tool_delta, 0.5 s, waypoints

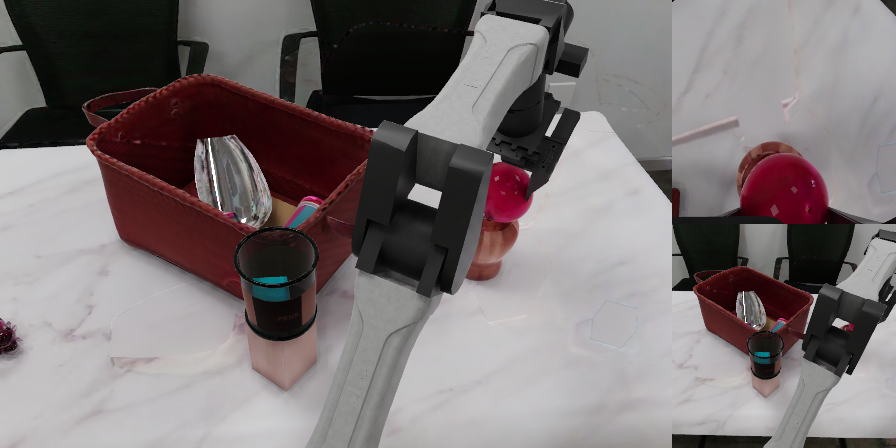R 215 510 633, 23 90 36, 84 0 -54, 68. Camera 675, 0 68 74, 100 0 0

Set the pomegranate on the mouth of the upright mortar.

R501492487501501498459
